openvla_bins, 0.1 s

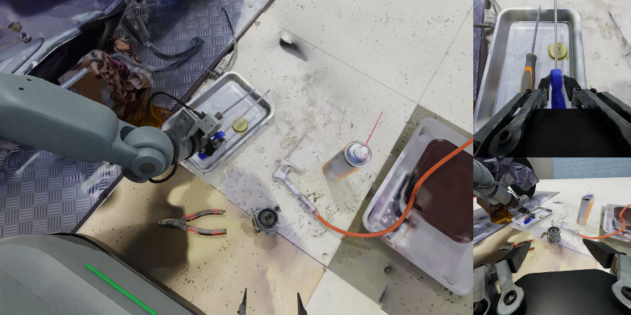R 70 263 518, 7 -74 67, 100 8 -1, 101. L -49 -60 763, 40 -17 90, 72 67 -19, 25. Camera 750, 1 -29 -96

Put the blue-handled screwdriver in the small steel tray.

128 128 128 128 128 128 255 128 129 131 128 128 128 0
